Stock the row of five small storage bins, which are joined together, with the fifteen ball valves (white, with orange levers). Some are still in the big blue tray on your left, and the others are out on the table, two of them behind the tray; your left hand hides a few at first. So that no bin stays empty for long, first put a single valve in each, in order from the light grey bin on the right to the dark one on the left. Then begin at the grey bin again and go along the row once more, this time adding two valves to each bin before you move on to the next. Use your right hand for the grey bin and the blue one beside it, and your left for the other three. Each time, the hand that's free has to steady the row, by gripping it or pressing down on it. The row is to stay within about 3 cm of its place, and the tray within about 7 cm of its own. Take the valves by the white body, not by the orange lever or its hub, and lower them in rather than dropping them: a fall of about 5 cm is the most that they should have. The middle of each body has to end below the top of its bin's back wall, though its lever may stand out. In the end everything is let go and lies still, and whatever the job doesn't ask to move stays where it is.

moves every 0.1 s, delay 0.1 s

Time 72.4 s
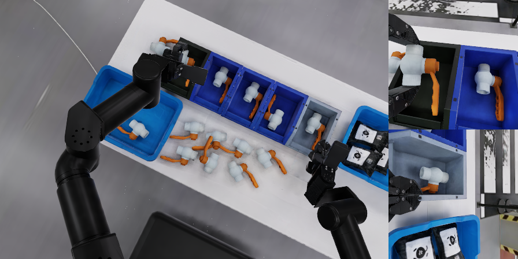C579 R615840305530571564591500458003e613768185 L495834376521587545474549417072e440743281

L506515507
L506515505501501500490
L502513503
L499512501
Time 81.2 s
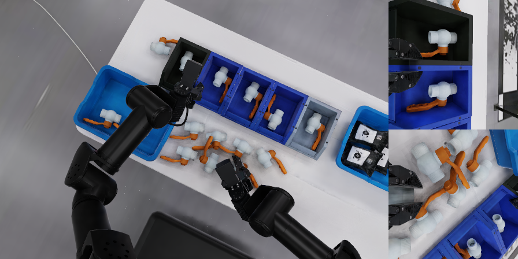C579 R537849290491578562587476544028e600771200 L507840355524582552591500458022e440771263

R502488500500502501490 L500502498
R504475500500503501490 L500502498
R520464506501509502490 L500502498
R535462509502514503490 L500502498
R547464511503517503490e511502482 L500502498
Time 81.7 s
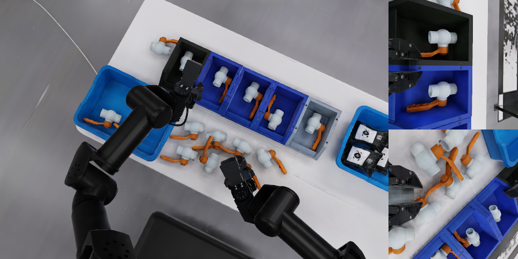C579 R542840291495578562591478536028e603770198 L507840355524582552591500458022e440771263

R548466509503518504490e510503481 L500502498
R548467508504519505490 L500502498
R550466510505518504490 L500502498
R549466509505517505490 L500502498
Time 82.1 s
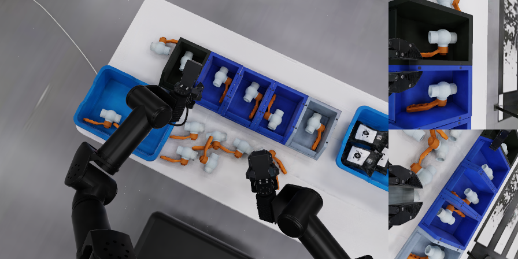C579 R561826294507576565598482511028e608770192 L507840355524582552591500458022e440771263

R550466509506517505490 L500502498
R531480506504511503490 L500502498
R510493502501504501490 L500502498
L500502498
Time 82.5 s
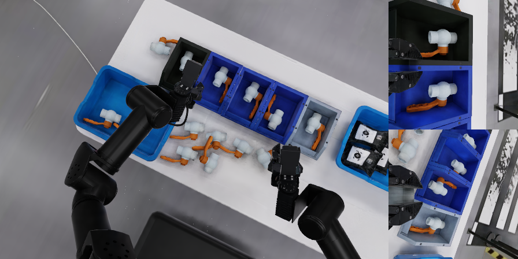C579 R576816297515572567599487492028e612768188 L507840355524582552591500458022e440771263

L500502498
L500502498
L500502498
L500502498
L500502498
L500502498
R510503509501502500490 L500502498
R520507518502505501490 L500502498
R525507523502507502490 L500502498
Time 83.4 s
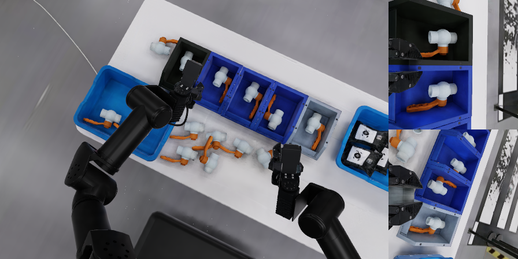C579 R578817299516572567599487490028e611769188 L507840355524582552591500458022e440771263

R524507523502507502490 L500502498
R525506523503507501490 L500502498
R525507522503506501490 L500502498
R524507522503506502490 L500502498
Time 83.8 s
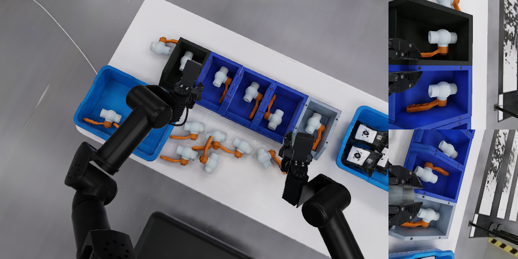C579 R587820308521571568598490481028e609769191 L507840355524582552591500458022e440771263

R525506523503507502490 L500502498
R525507523503507501490 L500502498
R525507523503506501490 L500502498
R525507523503506502490 L500502498
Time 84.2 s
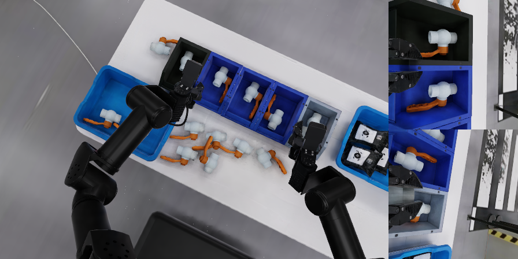C579 R597824318525568569596494471028e606769196 L507840355524582552591500458022e440771263

R525506523503506502490e488501514 L500502498
R525507522503506501490e487501515 L500502498
R523508520503506502490 L500502498
R515505512502504501490 L500502498
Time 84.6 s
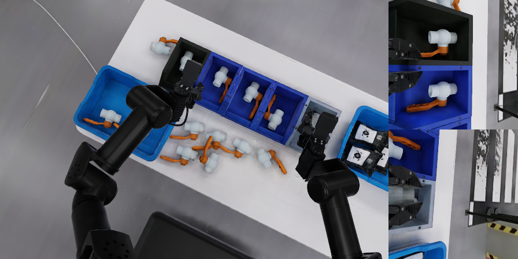C579 R606827327529566569593497463028e602768202 L507840355524582552591500458022e440771263

R513503510502503500490 L500502498
R511505512502503501490 L500502498
R511505510502503501490 L500502498
R507506507 L500502498
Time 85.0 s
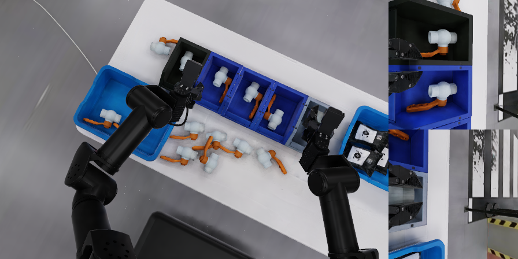C579 R611830332531565569591500459028e599768206 L507840355524582552591500458022e440771263

R506507505 L500502498
R504506504 L500502498
R503504503 L500502498
R501504502 L500502498
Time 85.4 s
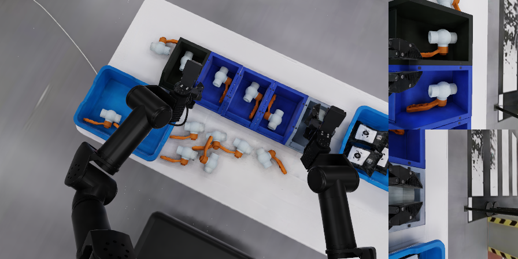C579 R614833333532565569591501458028e597767208 L507840355524582552591500458022e440771263

R500505502 L500502498
R499506501 L500502498
R500504501 L500502498
R499502501500499499514e503496502 L500502498
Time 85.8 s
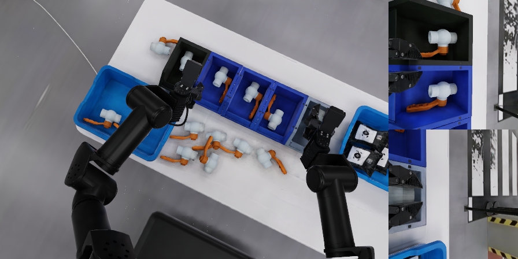C579 R614835334532564569591500458028e596767209 L507840355524582552591500458022e440771263

R499501500500499499510e504495502 L500502498
R502501499499500499508 L500502498
R503501499 L500502498
R501500500 L500502498
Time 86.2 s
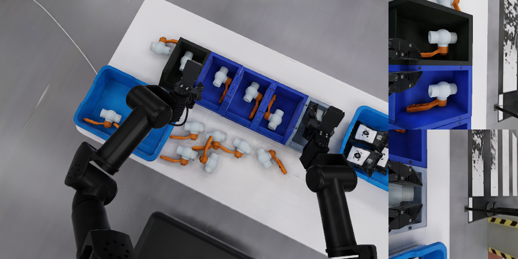C579 R614835334532565569591500458037e597766209 L507840355524582552591500458022e440771263

L500502498
L500502498
L500502498
L500502498
L500502498
R498489497499497499500 L500502498
R497478495497495498500 L500502498
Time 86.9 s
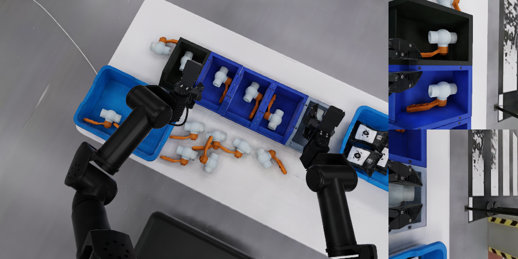C579 R613835333532565569591500459037e598765209 L507840355524582552591500458022e440771263

R491474491494490496500 L500502498
R482476488491486495500 L500502498
R476484485490485494512 L500502498
R473490484490485495512 L500502498
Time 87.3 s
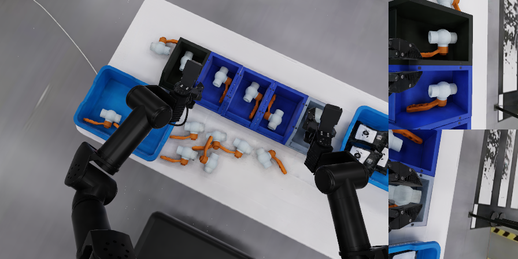C579 R608827328525571566596491473038e605762207 L507840355524582552591500458022e440771263

R471497482490484496509 L500502498
R473497483491484496500 L500502498
R472498483492483496500 L500502498
R471499483492483496500 L500502498
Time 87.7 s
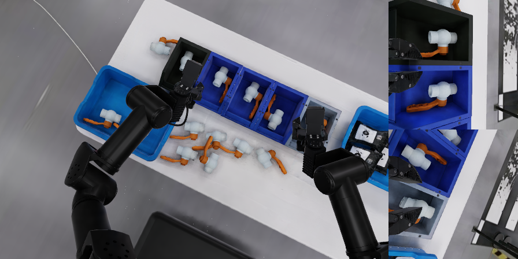C579 R596826320515579559598483498048e608757208 L507840355524582552591500458022e440771263

R473499482492483496500 L500502498
R472499482493482497500 L500502498
R473499482494482497500 L500502498
R472500481494482497500 L500502498
